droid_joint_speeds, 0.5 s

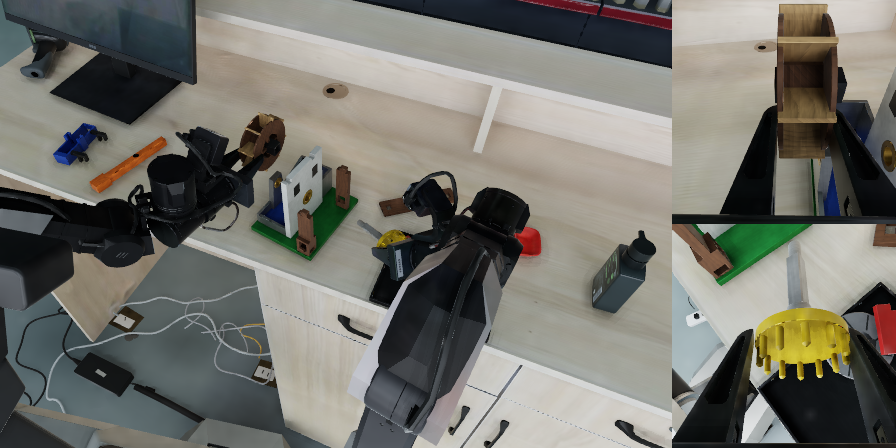R joints -19 99 -65 32 46 -42, 331 -333 80, 52 60 -61, 62 -75 -22, 54. L joints -54 131 -90 -32 35 -2, 420 -84 137, 95 -32 -6, -32 -95 -3, 29. Camera -140 -330 704, 62 11 -78, 20 -98 2

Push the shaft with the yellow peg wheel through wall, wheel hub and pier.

[0.09, 0.50, -0.47, 0.47, 0.49, -0.51, 0.60, -0.08, 0.08, -0.14, 0.04, 0.05, 0.00, 0.84]
